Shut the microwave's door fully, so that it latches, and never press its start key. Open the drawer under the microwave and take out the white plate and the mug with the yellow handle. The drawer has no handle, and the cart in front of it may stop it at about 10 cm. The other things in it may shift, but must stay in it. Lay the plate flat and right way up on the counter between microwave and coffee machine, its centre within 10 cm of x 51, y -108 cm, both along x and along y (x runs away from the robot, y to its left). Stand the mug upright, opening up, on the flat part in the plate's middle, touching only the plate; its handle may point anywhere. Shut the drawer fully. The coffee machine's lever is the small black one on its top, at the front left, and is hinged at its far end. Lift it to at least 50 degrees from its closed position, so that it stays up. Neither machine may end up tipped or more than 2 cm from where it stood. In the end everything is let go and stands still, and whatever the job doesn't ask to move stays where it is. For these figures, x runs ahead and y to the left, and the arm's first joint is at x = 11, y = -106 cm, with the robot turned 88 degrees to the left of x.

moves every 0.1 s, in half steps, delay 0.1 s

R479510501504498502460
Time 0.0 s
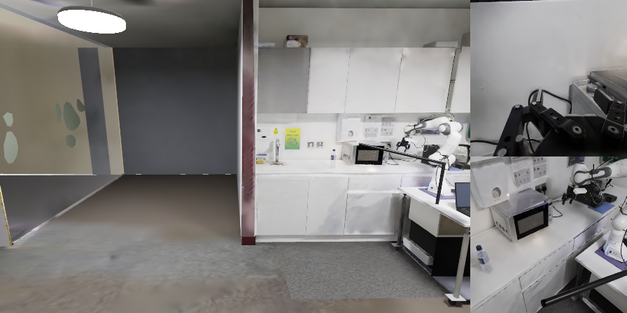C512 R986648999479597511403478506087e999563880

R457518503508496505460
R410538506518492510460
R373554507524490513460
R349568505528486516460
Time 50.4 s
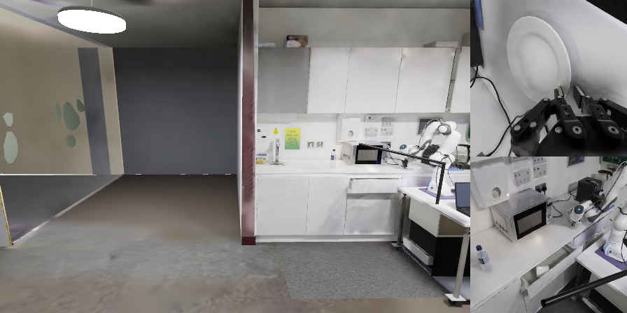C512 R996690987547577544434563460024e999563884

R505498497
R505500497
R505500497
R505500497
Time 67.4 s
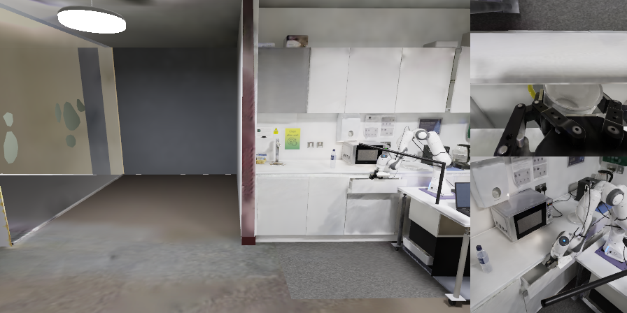C512 R890726954498595533400499497082e970582913

R507470515510504497490
R506468517510502497490
R504466518510502497490
R504466518509502495490
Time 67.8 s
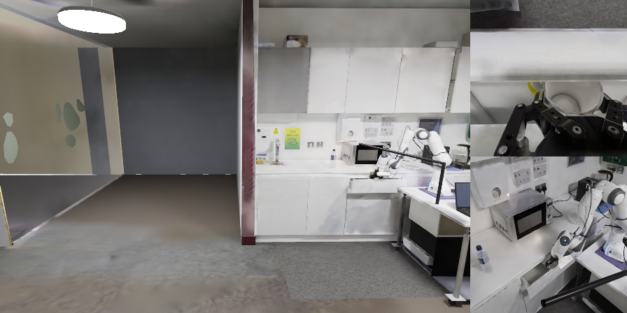C512 R891724954498594534400499497082e971581912

R503466517507504496490
R503466517504504495490
R502466515502504496490
R504466514500502496490
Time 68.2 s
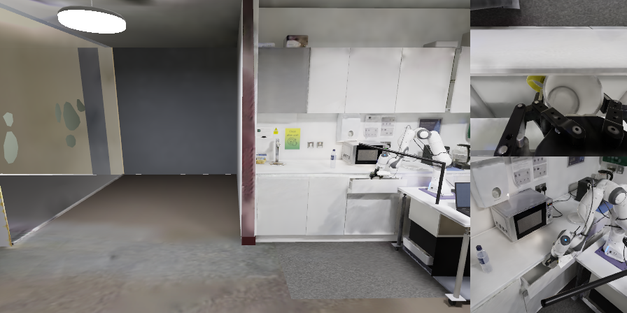C512 R891721954498593536400499497082e972580911

R505466511497502495490
R505466511495502496490
R505466511495502496490
R506472513497500495490
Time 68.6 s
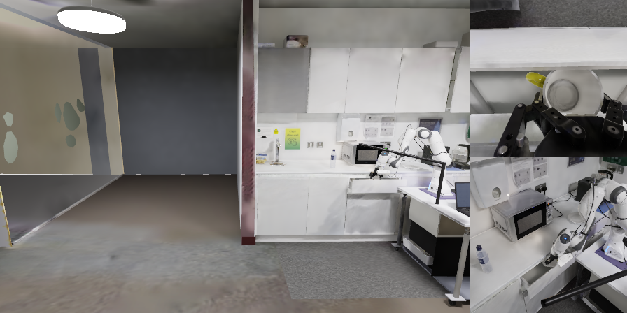C512 R890719954498594534400499498082e974579911

R506478513499500494490
R506484513499500494490
R506488513
R504490514
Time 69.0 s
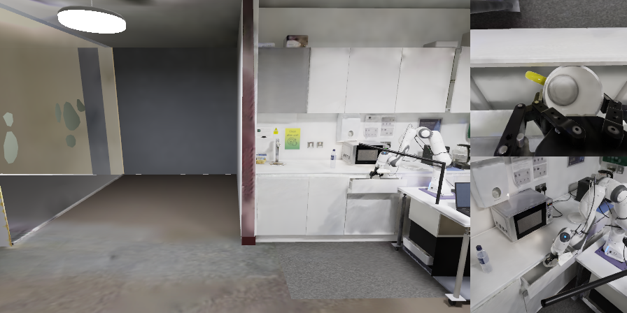C512 R890717954498594534400499498082e975578911

R504490514
R504490514
R501490513
R498492513
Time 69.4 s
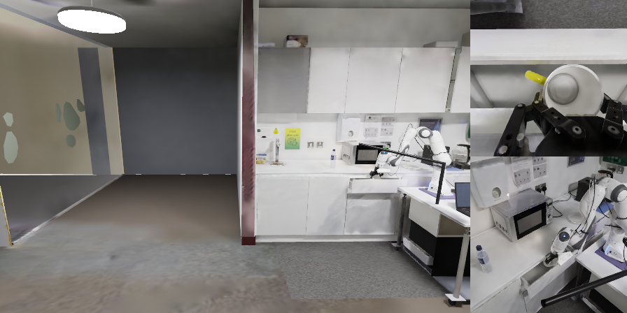C512 R891716954500595533400501498082e975578911

R496496509
R495500508
R495502508
R496502505
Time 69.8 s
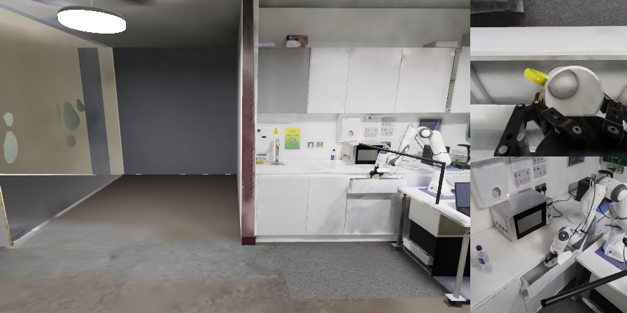C512 R892715955501594533400501498082e976577911

R496502505
R496502505
R496502505
R496502505
R496502505
R496502505
R496502505
R496504505
R498502497506500499490
R499502491511500498490
R500498484511500498490
R500492477509500499490
R500486469503502501490
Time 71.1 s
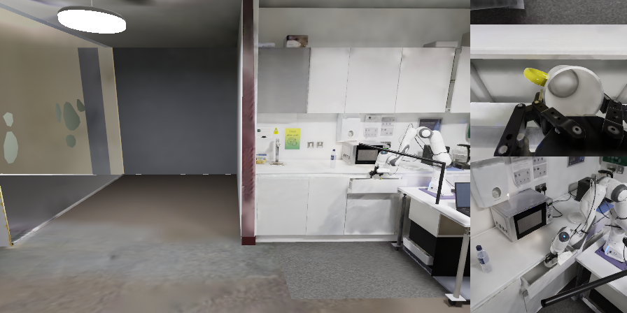C512 R891715955502594535400503498082e976577910

R502480464498502501490
R504470460494502501490
R507462454491502501490
R508454448488500500490
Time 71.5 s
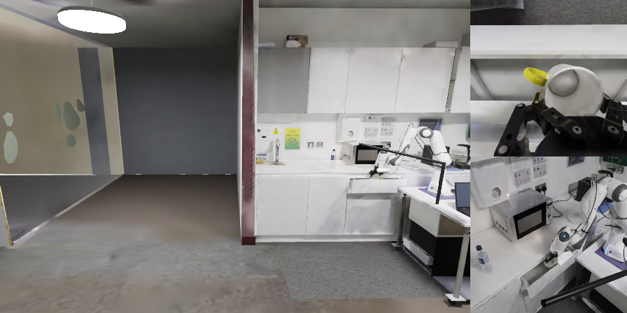C512 R890713954502594535400502498082e977577910

R510450447488500500490
R513444445487500498490
R516438446487498498490
R518426445486498499490
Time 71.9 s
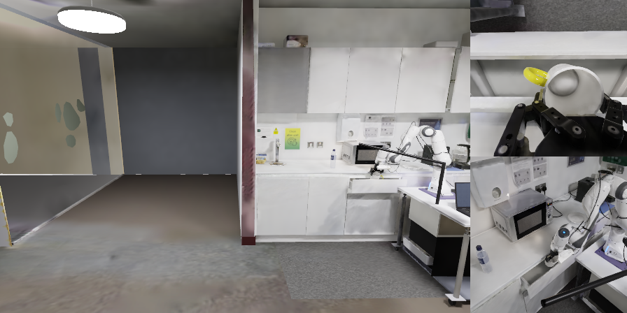C512 R889705950502595530400502499082e981574908

R519414442483498499490
R536392443477500500490
R552374443471500502490
R584364454468500501490
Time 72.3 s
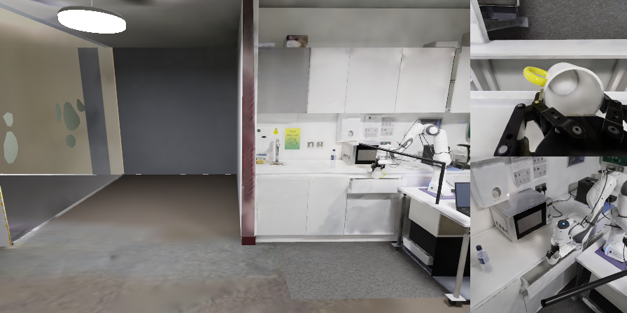C512 R890692946502598522400502499082e989569904

R611360463466500502490
R643386488471498502490
R663414511473498502490
R677442533478500502490
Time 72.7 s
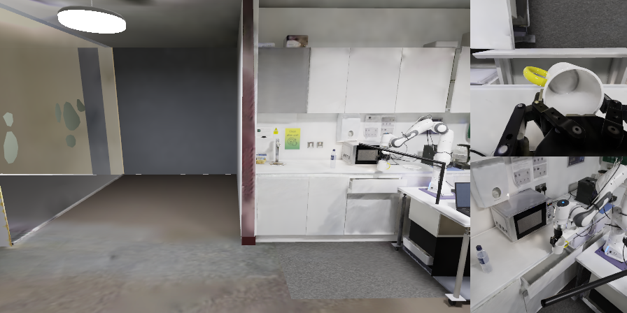C512 R903670947502600506400502498082e999564898

R679462544478500502490
R673476549479502501490
R665484552480500503490
R657494559482500501490
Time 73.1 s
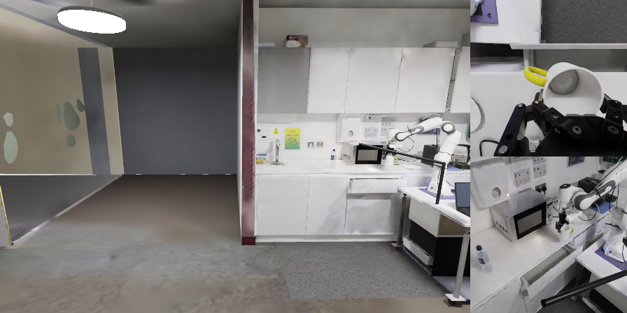C512 R930661959502600497400502498082e999562893

R651500563483500503490
R646506568485502502490
R645508573486502499490
R641508574487500498490
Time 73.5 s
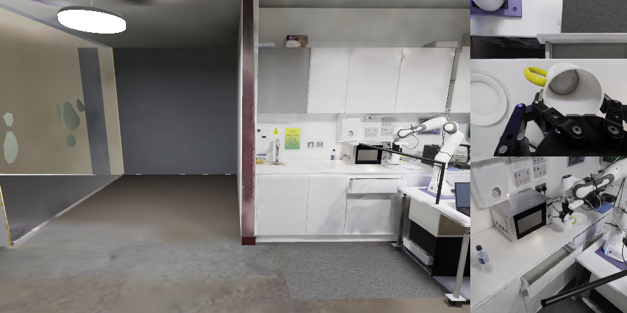C512 R954658973500599489400500498082e999563891

R634506578487500498490
R605506565489500497490
R577508554491500496490
R537512529494498494490
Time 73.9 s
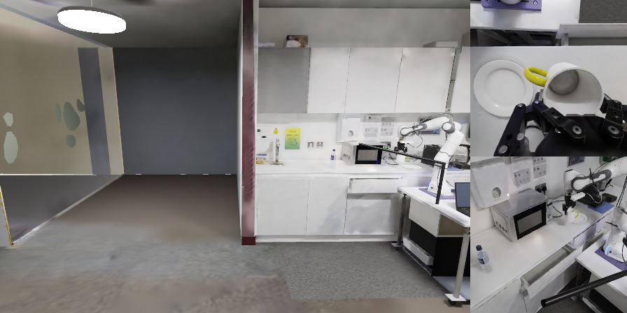C512 R976657985498599484400498499082e999563891

R507516512496498493490
R491516501498498492490
R486516497498500492490
R487514494498500492490
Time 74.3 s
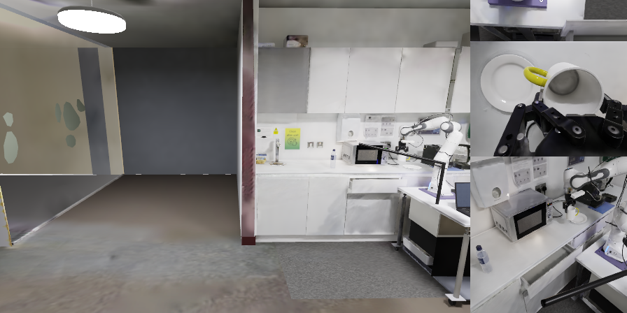C512 R980657988498598483400498498082e999563893

R487512494499500494490
R491508496
R495504499
hold
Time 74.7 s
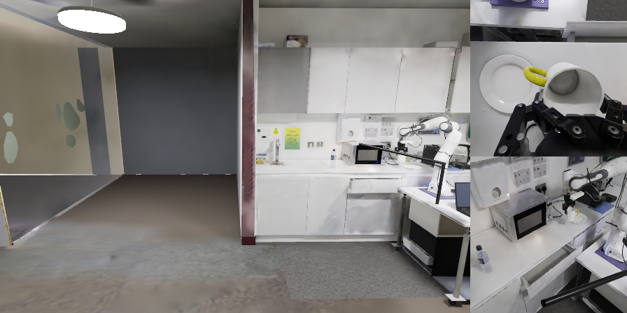C512 R979659988501598481400500497082e999562895

hold
hold
hold
hold
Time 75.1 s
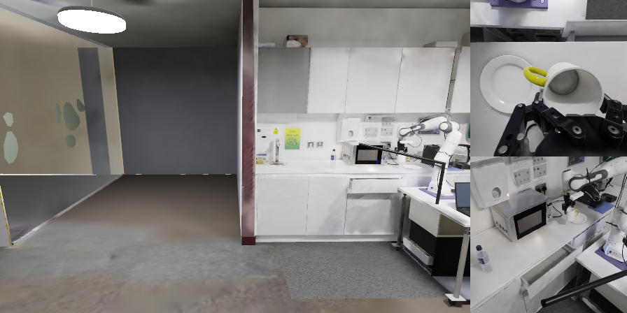C512 R978659988502598482400501498082e999562895

hold
R523504503
R542508507
R581518514505500501490
R614526518508498502490
R635532518509496504490
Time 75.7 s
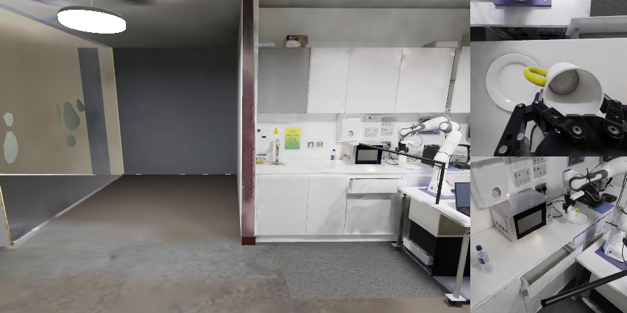C512 R985659990503598482400503499082e999563895

R641536520513496506490
R630540517513496506490
R617546515513494506490
R585556509511494507490
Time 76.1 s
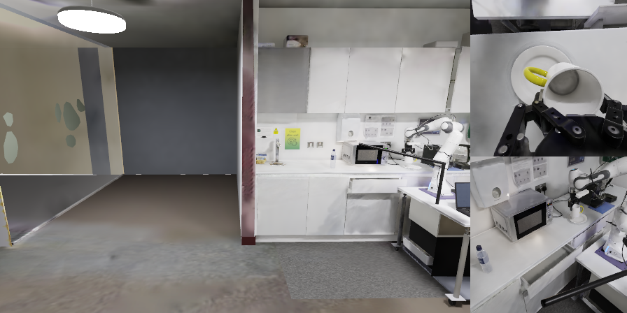C512 R999664994504599486400504501082e999563892

R561566505509494506490
R536566502506494506490
R522560501505494504490
R511550503504494502490
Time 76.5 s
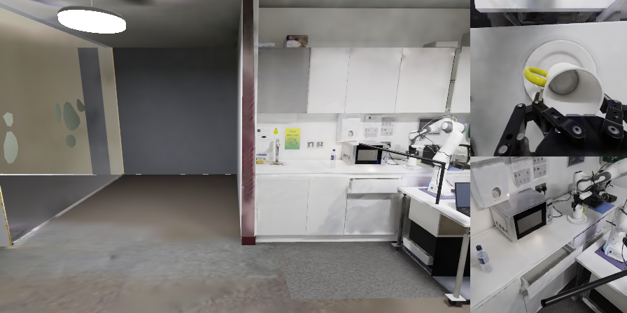C512 R999671994502599488400502501082e999563891

R506542506505494501490
R503538505505494501490
R503536505504494502490
R503528505504494502490
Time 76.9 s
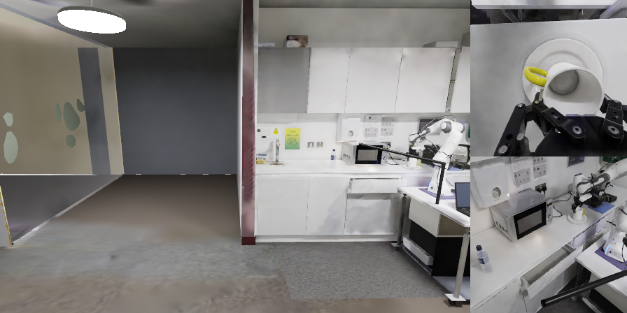C512 R999676994502599488400502500082e999563893

R503522505504494502490
R503516505505494504490
R503512505505496504490
R502512503505496504514
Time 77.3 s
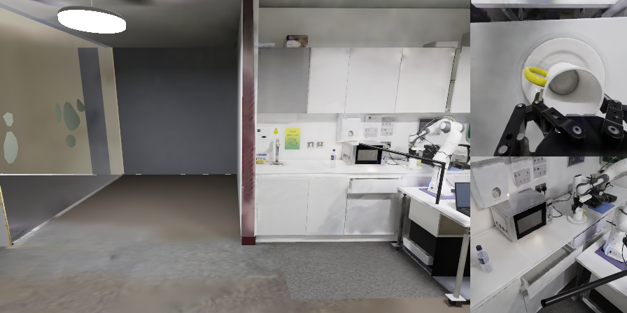C512 R999677994503599488400503500082e999563894

R502512503505496504505
R501510502502496503505
R500508500
R498508497
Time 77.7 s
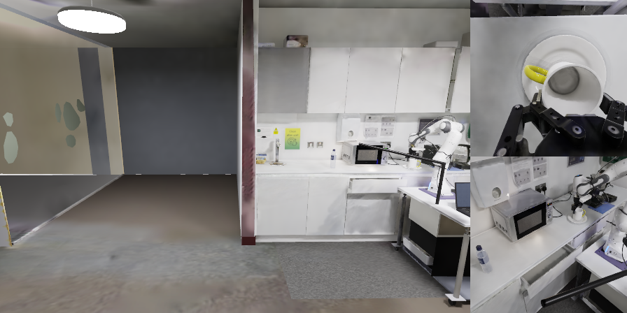C512 R999678995502599490400502498087e999563894

R497508495
R497506495
R496502498
hold
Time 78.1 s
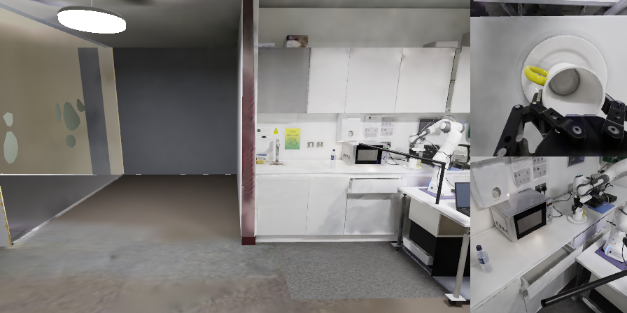C512 R999679995502599490400502498087e999563894

hold
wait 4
R501478502
R501456502
R500424500
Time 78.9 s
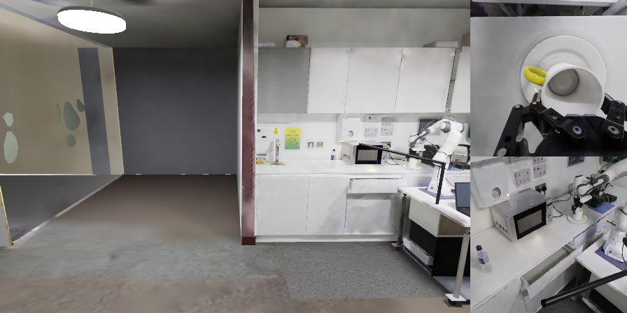C512 R999678995501599490400501498087e999563893

R500400496
R470396481499500498460
R441402468499500498460
R394434449496502498460
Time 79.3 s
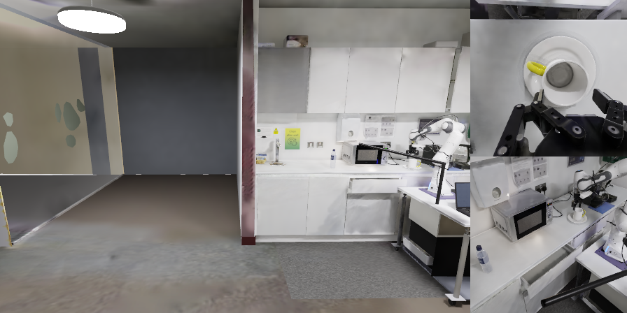C512 R999667996500600491400500497079e999563890

R358464436496504498460
R338488430495504496460
R330502425495504496460
R331508422492504495460
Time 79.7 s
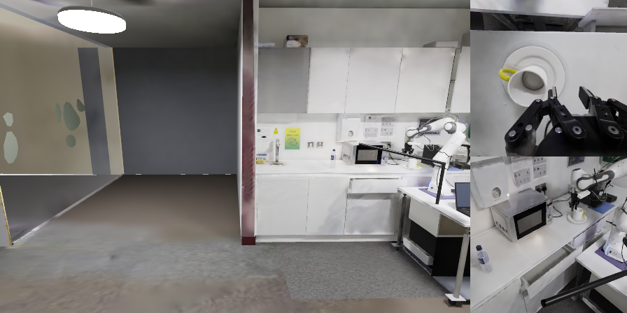C512 R995661989500600491400499496039e999564886

R333508426495504496466
R336508431495506496476
R337512435497506495486
R336516438500506496500
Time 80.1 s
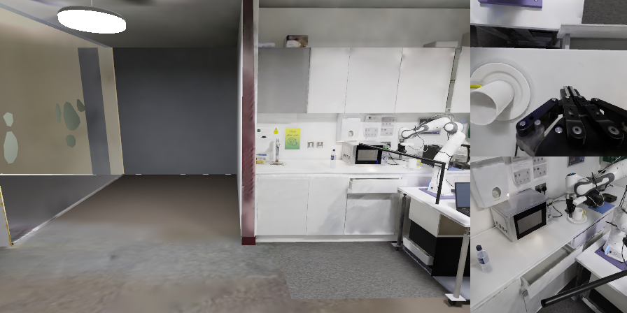C512 R969662978500599488400499496002e999563887

R333520437503506493500
R338530430506506491500
R341536423512506488500
R348546412516506488500
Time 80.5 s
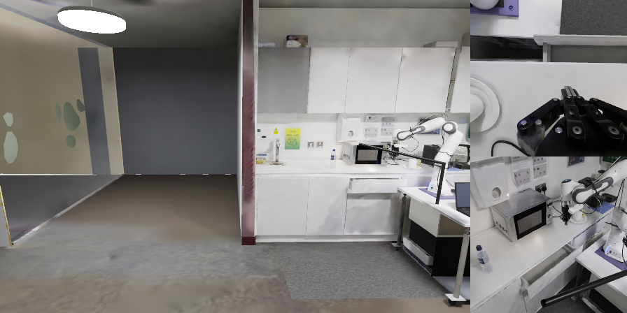C512 R948664969501599490400500496000e999562890

R356554405521506488500
R369564400527506483500
R378570396531506481500
R383574393535504481500
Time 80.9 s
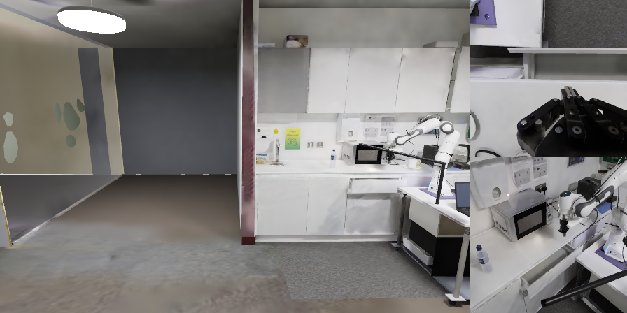C512 R925673951506600500400506497000e999562893

R385578392537504480500
R388586397538506482500
R388592404537506484500
R400610427538506489500
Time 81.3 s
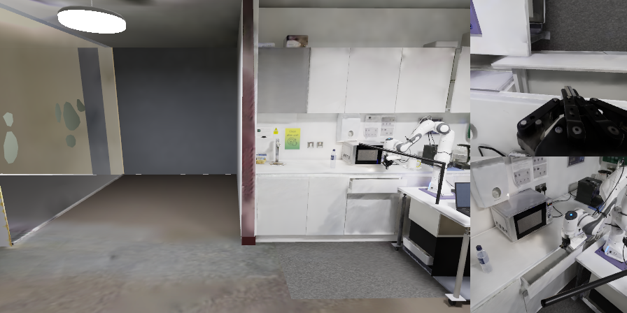C512 R910684934516597518401516500000e999564897

R411624449539506491500
R430636477537506492500
R442642493536506494500
R453626515531506497500
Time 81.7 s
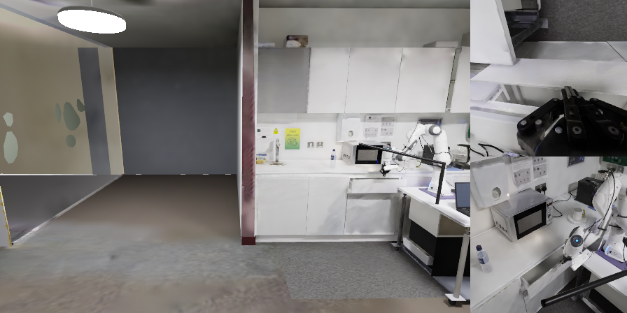C512 R899702925520592534402520503000e984571902

R460608531529504498500e399574531
R467566546522504501500e434554526
R472532554515504502500
R479506569511502503500
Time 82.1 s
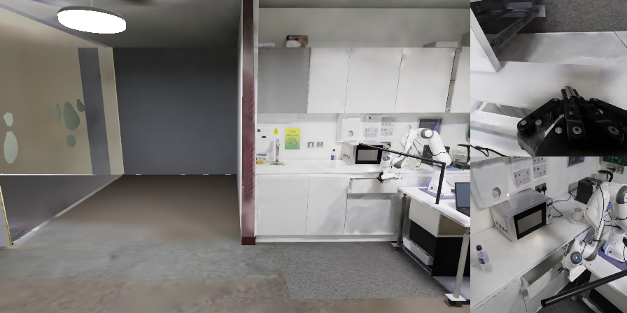C512 R895718928522587543402521506000e970580906

R484492582508502502500
R488490592507500503500
R489492605505498501500
R489492605507498500500
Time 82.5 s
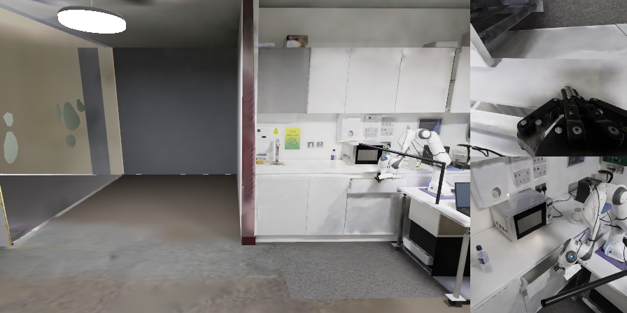C512 R894719936522587544402520509000e969582909

R488492596507498500500
R489492579507496500500
R488494561507496500500
R488494549505496501500
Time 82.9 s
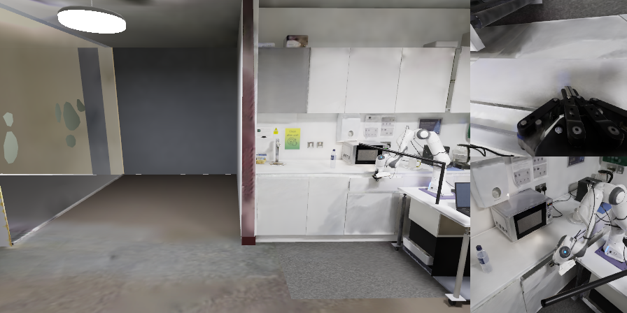C512 R894719948522587544402520510000e969583913

R488496542505496501500
R489496540505496501500
R488496538505496501500
R489496540504496500500
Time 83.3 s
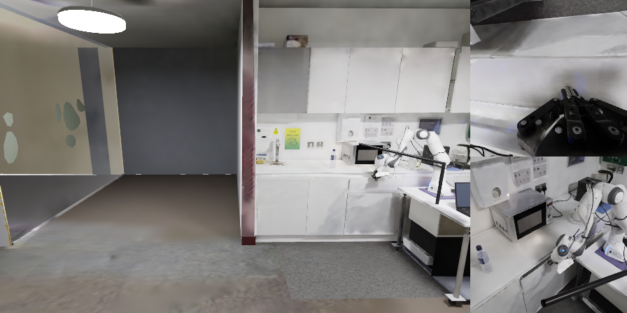C512 R894719951522587544402520510000e969583914

R489496540504496500500
R487496541505496501500
R487496541505496501500
R487496541505496501500
